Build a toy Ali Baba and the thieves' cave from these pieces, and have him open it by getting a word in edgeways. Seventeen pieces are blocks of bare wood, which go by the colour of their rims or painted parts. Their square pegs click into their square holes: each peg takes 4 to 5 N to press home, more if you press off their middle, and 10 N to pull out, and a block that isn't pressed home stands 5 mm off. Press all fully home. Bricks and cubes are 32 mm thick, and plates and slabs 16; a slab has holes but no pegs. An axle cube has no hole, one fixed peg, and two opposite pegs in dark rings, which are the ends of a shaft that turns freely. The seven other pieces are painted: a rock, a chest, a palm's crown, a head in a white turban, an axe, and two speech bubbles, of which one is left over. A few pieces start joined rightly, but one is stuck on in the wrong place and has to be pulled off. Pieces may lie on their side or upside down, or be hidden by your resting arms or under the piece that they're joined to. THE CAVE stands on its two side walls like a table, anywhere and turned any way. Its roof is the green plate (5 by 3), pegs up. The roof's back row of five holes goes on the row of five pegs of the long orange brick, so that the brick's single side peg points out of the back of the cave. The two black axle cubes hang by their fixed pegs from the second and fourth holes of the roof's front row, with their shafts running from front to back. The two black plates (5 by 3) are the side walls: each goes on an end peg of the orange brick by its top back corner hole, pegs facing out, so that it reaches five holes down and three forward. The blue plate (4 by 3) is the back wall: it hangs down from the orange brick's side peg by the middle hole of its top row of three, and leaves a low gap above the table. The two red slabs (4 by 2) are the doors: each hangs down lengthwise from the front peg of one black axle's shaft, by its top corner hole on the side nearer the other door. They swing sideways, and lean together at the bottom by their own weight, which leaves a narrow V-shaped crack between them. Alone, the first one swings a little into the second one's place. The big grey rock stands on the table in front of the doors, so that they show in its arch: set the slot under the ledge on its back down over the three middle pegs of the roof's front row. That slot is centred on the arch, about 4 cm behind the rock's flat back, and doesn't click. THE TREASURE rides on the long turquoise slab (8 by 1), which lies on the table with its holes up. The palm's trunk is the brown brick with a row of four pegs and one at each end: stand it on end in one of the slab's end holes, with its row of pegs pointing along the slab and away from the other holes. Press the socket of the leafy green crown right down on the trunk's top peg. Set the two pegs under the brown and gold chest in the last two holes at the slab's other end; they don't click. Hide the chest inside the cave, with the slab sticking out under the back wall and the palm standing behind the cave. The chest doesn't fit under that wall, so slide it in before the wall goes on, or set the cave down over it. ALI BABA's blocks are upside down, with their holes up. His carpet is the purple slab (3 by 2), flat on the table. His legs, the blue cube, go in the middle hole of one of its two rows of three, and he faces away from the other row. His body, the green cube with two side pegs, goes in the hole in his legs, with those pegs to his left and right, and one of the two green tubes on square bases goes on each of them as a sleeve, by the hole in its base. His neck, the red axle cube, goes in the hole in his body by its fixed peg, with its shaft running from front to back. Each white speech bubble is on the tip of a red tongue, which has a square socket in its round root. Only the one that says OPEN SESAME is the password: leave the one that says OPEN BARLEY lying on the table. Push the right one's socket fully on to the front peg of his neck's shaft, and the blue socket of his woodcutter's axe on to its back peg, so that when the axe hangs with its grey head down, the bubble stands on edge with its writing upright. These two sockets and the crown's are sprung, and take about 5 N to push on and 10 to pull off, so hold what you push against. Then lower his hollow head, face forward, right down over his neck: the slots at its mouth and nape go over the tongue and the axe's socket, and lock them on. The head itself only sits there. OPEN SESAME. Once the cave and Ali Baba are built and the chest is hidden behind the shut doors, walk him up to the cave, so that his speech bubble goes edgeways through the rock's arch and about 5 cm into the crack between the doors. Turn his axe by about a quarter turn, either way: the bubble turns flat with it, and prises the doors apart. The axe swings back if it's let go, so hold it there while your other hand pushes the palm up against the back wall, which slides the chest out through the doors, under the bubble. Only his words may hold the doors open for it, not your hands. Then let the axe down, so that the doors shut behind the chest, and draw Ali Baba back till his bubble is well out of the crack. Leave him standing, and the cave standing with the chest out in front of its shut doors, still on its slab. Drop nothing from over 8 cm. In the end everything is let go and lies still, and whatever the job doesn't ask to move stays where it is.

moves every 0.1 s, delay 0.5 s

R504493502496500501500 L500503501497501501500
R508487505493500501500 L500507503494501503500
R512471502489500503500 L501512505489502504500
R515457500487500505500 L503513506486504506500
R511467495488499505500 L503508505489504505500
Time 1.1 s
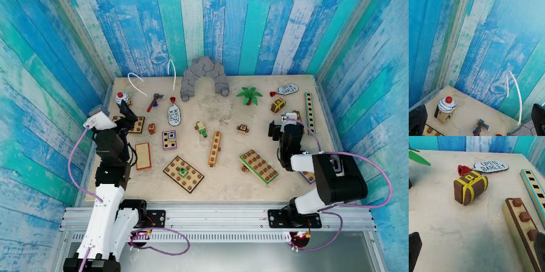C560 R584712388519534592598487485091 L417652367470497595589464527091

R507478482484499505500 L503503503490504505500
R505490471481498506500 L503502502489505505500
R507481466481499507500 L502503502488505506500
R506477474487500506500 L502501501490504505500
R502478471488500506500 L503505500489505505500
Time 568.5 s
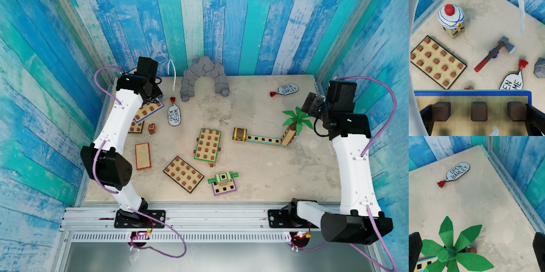C560 R597659371528564572592505460090 L434674395470580552581492558077

R470509504493499503500
R471512501492500503500
R469513499492500502500
R461514501492499502500
R470514499493500501500
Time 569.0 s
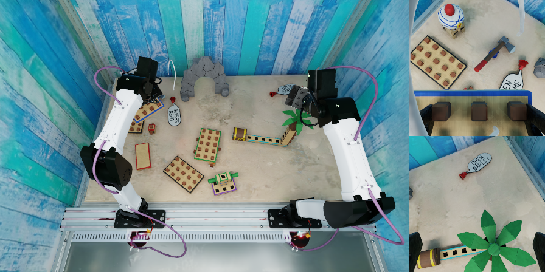C560 R580658378518570570594510466090 L434674395470580552581492558077

R472516497492501500500
R471517495493501500500
R463518496492499500500
R472518495493500499500
R473519495493500498500
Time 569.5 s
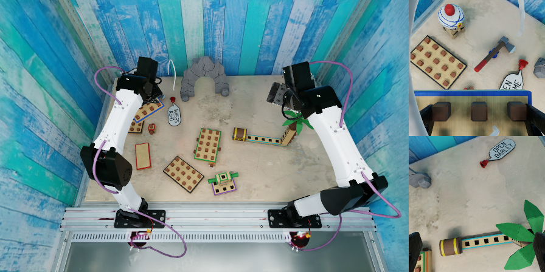C560 R565661381511574566595513470090 L434674395470580552581493558077

R472520492493501498500
R465522492493500497500
R473520492494500497500
R475522491494500497500
R475522490494501496500
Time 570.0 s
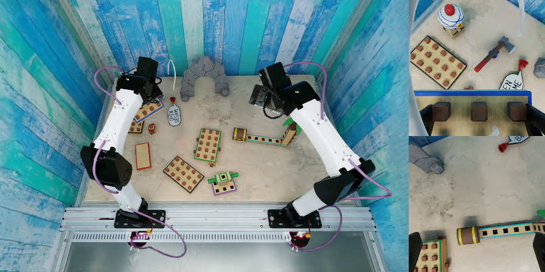C560 R552665381507578562595514472090 L434674395470580552581493558077

R468526488494500496500
R474524490494500495500
R477524488495501495500
R477524488496501495500
R472527486496500495500
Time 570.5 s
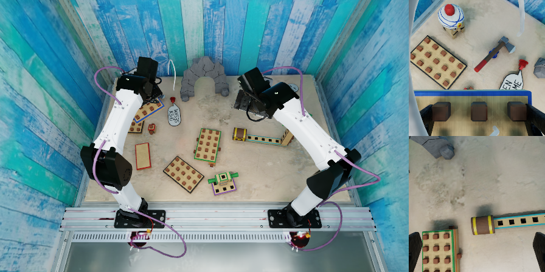C560 R539671380504581559596514474090 L434674395470580552581493558077

R477524488496500495500
R478526488497501495500
R477526488497501495500
R472529485498500495500
R478525488498500495500
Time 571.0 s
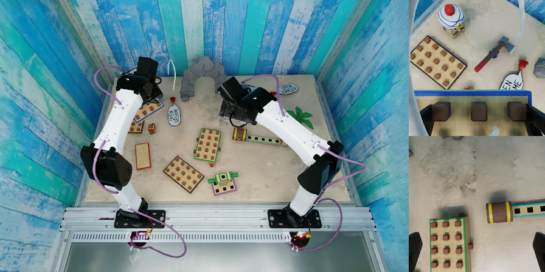C560 R526679377504583555597511476090 L434674395470580552581493558077

R479526488499500495500
R480528487499501495500
R478531485499500494500
R478535483498500494500
R482534484498500494500
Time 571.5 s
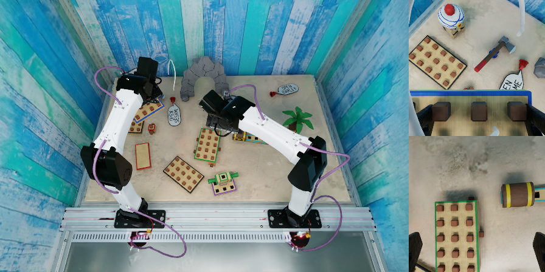C560 R514688371504586551597508479090 L434675396470580552581493558077

R487531486499501494500
R496524490499501494500
R499523490499501493500
R501523490499501492500
R500525489499500492500
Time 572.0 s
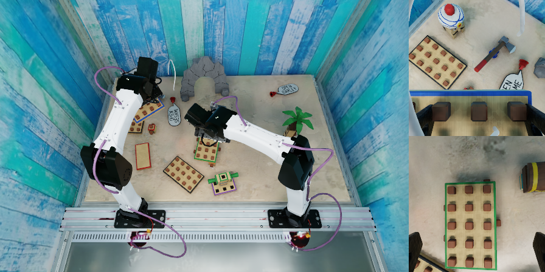C560 R503697367504586550598507480090 L434675396470580552581493558077

R500525488498500492500
R503522490498500492500
R504521491499500492500
R504521491499500492500
R504521490499500492500
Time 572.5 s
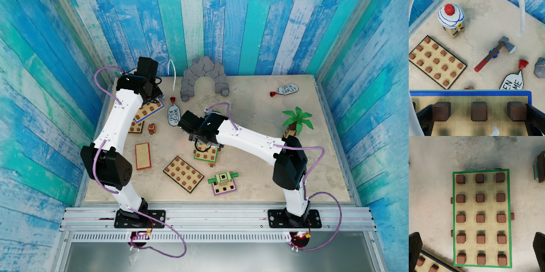C560 R497702364504586550598508480090 L434675396470580552581493558077

R504522490498500491500
R507521491498500491500
R508518493499500491500
R509514493499500492500
R509514494499500492500
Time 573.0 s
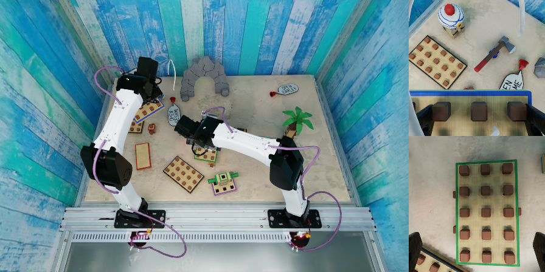C560 R495704362503586550598508480090 L434675396470580552581493558077

R509514493499500492500
R509514493499500492500
R509514493499500492500
R509514493499499492500
R509514493499499492500
R508513494499500493500
R508511496499500494500
R508510496499500494500
R507510496499500494500
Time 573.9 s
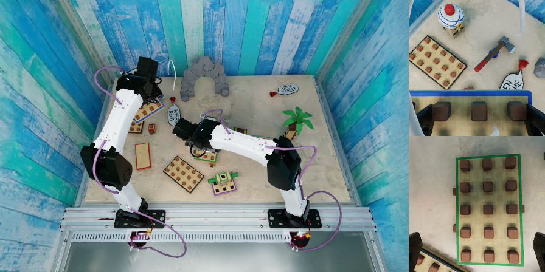C560 R495706362505586550598507480090 L434675396470580552581493558077

R507510496499500494500
R507510496498500494500
R507510496498500494500
R507509495498500494500
R507508496499500495500
R507507496499500495500
R507508496499499495500
R507508496499499495500
R507508496499499495500
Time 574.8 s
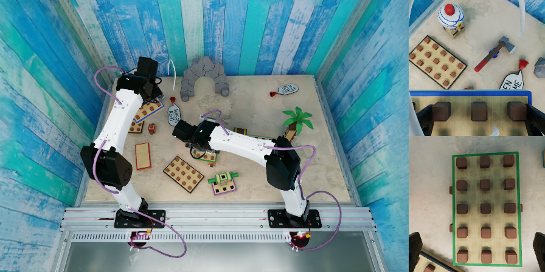C560 R495707361506586550598505480090 L434675396470580552581493558077

R507507496499500495500
R507507496499499495500
R507506496499499495500
R506506496499499495500
R506505496499499495500
R506505496499499495500
R506512500499499495500
R507519503499499495500
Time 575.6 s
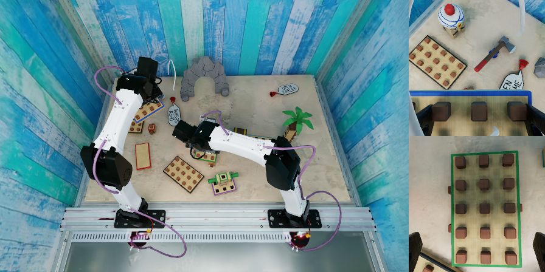C560 R495708361507586550598504480090 L434675396470580552581493558077

R507519503499499495500
R507521506499499495500
R507519508499499496500
R507518508499499496500
R508517508499499496500
R508516508499499496500
R508516508499499496500
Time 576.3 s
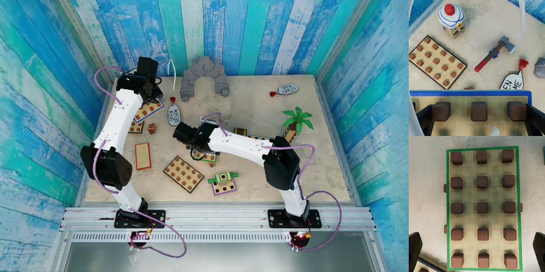C560 R495711361507587550598503480090 L434675396470580552581493558077

R508514507499499496500
R508515506499499496500
R508515506499499496500
R508513505498499496500
R508511504498499496500
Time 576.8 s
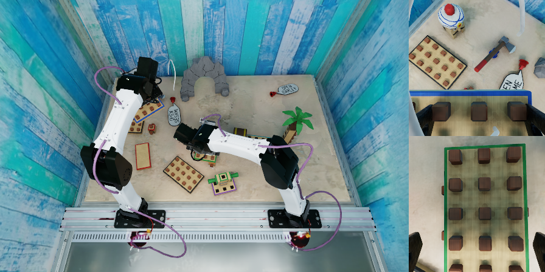C560 R495715363507586550598503480090 L434675396470580552581493558077

R508509503498499496500
R508508502498499496500
R508508501498499496500
R508508501498499496500
R508508501498499496500
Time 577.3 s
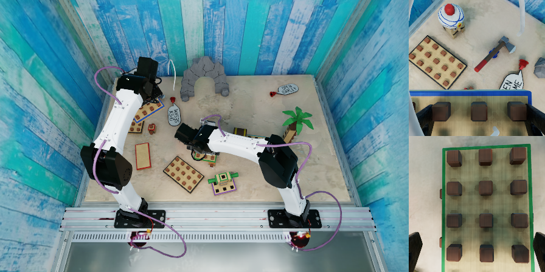C560 R495717364507586550598504481090 L434675396470580552581493558077

R508508501498499496500
R508508501498499496500
R507507501498499496500
R505506500499500497500
R503504499
R503502499
R502501499
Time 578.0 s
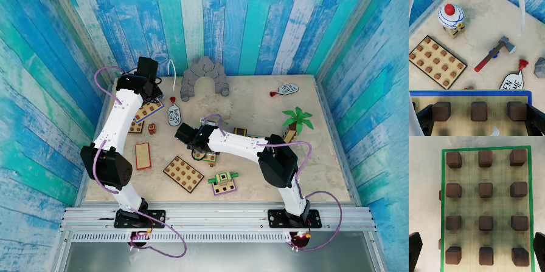C560 R496718365507586550598503481090 L434675396470580552581493558077

R502501499
R502501499
R502501499
R502501499
R502501499
R502501499
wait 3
R501502501
R501503502
R501505503
R501505504
R501505504
R500505506
R499505506
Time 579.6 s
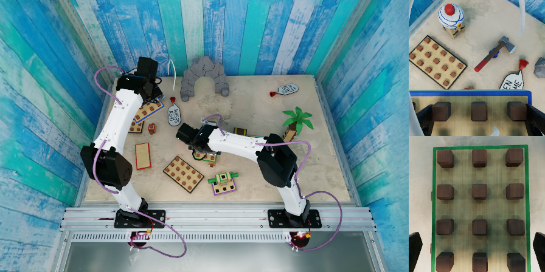C560 R497720365509586550598501481090 L434675396470580552581493558077

R499504506
R499502505
R498500504
R498499504
R498499504
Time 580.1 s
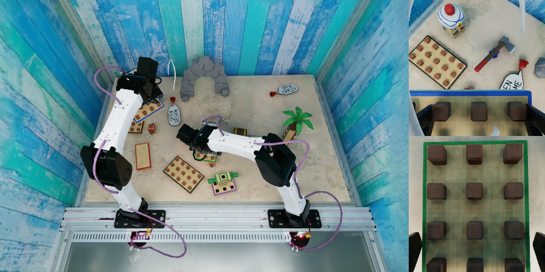C560 R498722365511587549598499481090 L434675396470580552581493558077

R498499504
R498499503
R498499503
R498499503
R498499503
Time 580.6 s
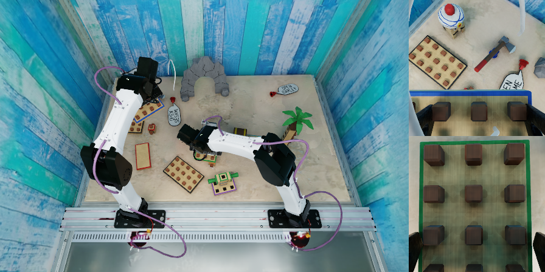C560 R498723366510587549598499481090 L434675396470580552581493558077

R498499503
R498499503
R499499502
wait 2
R499500501500500500460
R499500501500500500460
R499500501500500500460
R499500501500500500460
R499500501500499500460
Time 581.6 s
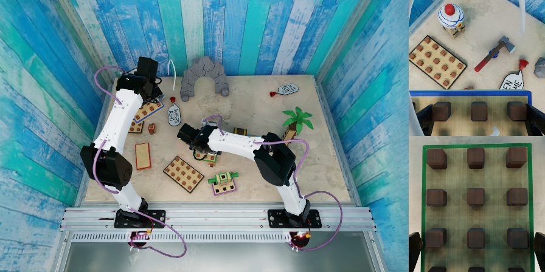C560 R498723367510586549598500481090 L434675396470580552581493558077

R499500501
R499500501
hold
hold
R500489500
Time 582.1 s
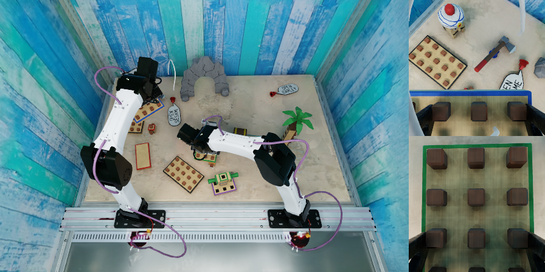C560 R498723367510586549598500481077 L434675396470580552581493558077

R500479500
R500466500
R499454501
R508453492499499502490
R520457482497498501490
R533460472495496500490
R538457467495494501490
R537458468495494503490
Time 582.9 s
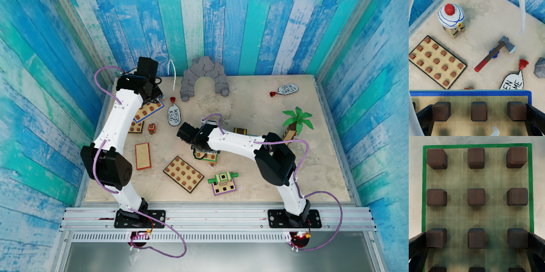C560 R498720367510587549598498482077 L434675396470580552581493558077

R536463469495493503490
R536469469495492503490
R538473467495491502490
R528476473496492503490
R527477474497491504490
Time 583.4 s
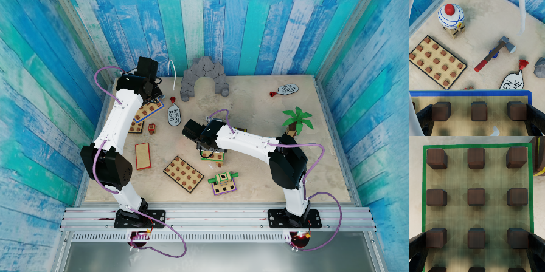C560 R506711361511588545599494486077 L434675396470580552581493558077

R529479473497489504490
R535481470497488504490
R525480477498490505490
R525482477499488505490
R528487474499485504490
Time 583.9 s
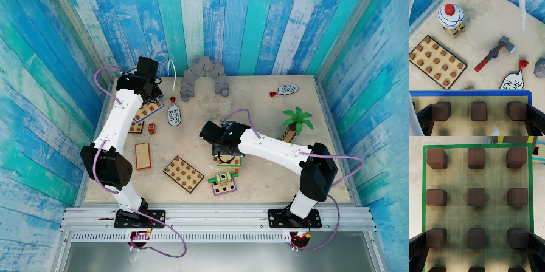C560 R520704351508591541600492497077 L434675396470580552581493558077

R532489472499483504490
R531486474502479504490
R528487476504475504490
R524490478505472503490 L506496501500503499490
R519491482506471503490 L511492502500506497490
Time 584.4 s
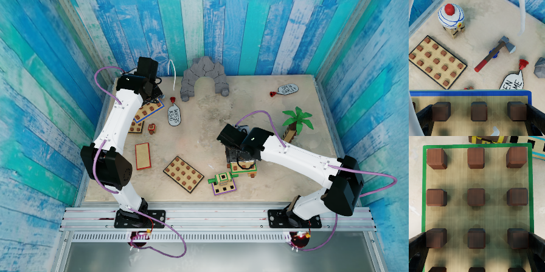C560 R534702343504592538599491511077 L434675396470580552581493558077

R510489488508470502490 L520488504499512495490
R505489492510470502490 L529485505498516492490
R499486496511470502490 L538485503496521490490
R496483499513470502490 L544488500495525488490
R491480503514470502490 L549492495494527487490
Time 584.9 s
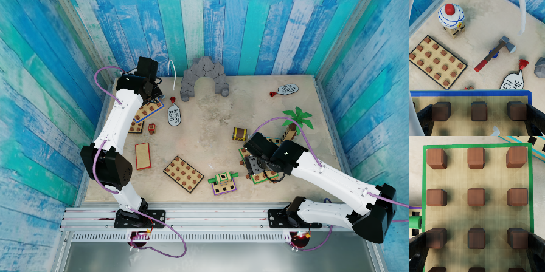C560 R547701335495591540594490533077 L434674395470580552581493558077

R488478504515470502490 L553494492493529486490
R486477506515471502490 L556496490493530485490
R485475507516471502490 L557496489493530485490
R483473508516471501490 L557498486493530484490
R481471508516470501490 L558498484494531483490
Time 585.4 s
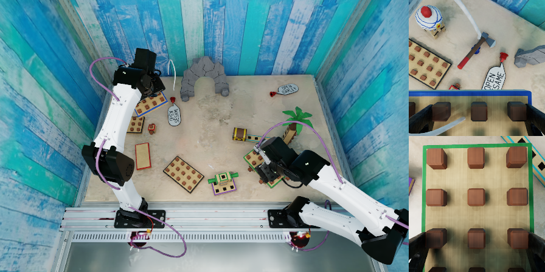C560 R553700333487589544577481560077 L441668398485582555588486545077

R478469509516470501490 L557500482494530483490
R476465511517470502490 L557500481494530482490
R472461512517470503490 L557499480494530481490
R470458514517470504490 L557499479494530480490
R467457514516469505490 L556500478494530479490
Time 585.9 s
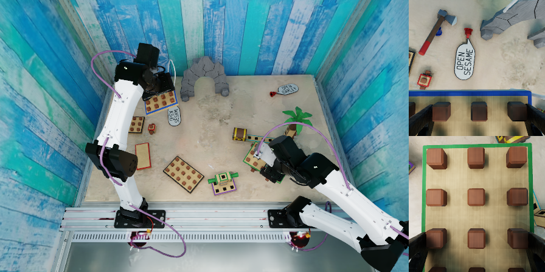C560 R554697334480586548549466580077 L457667396515586548595474518077

R466458514515469505490 L555500477495529479490
R464461512514468505490 L554501476494529478490
R462462511513467506490 L553504475493529478490
R460464509511467507490 L552510475492529477490
R458464509510467508490 L551514474491528476490
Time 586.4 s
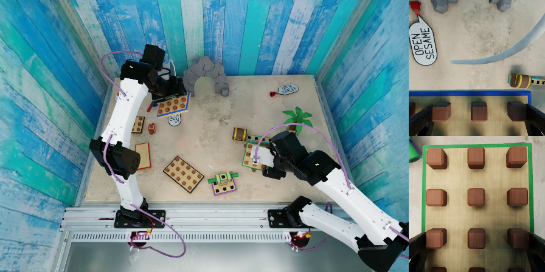C560 R550693337473584547517456588077 L472669391541585533591459494077

R456467507507467509490 L549514475492528475490
R455470505505468510490 L549510478494527473490
R455473502503469512490 L547510480495526472490
R456476498501471512490 L545512480495525471490
R459478495500473513490 L541513480495523471490
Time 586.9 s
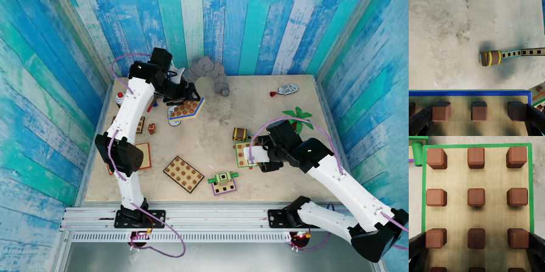C560 R542690341465586537482455588078 L485673384562577512577442475077

R462479492499476513490 L538513481496521470490
R470477491499482513490 L529504485498516475490
R473477489499485513490 L526502486498514476490
R475476489498487513490 L523500487498513477490
R476477489498489512490 L521501486497511479490
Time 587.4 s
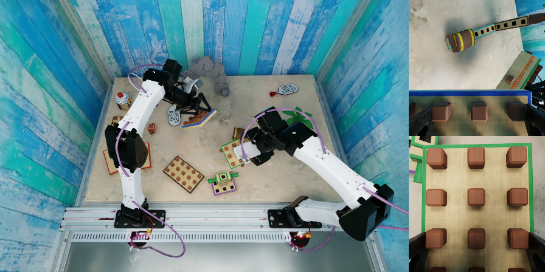C560 R532691344457588523457458580078 L496681380576564491558426465077

R477477489498490512490 L520503486496510481490
R478477488498490512490 L518502486496509483490
R478477487498491512490 L517499487497508483490
R479476487498491512490 L515498488497507485490
R481476487499493512490 L515497486496506486490
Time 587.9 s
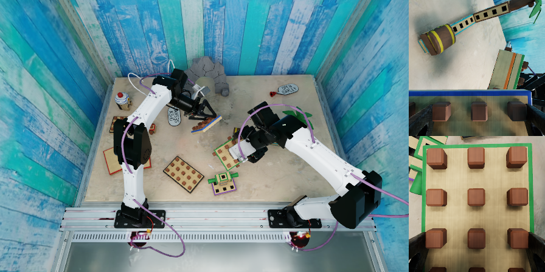C560 R526692345453587512446460574077 L502687378584550479539417460077

R482475488499494512490 L516496485496505487490
R482475488500494511490 L516497483496505488490
R483475488500494511490 L515493484496504489490
R483475488500495511490 L513487487496503489490
R483475489499495511490 L511483489496503489490
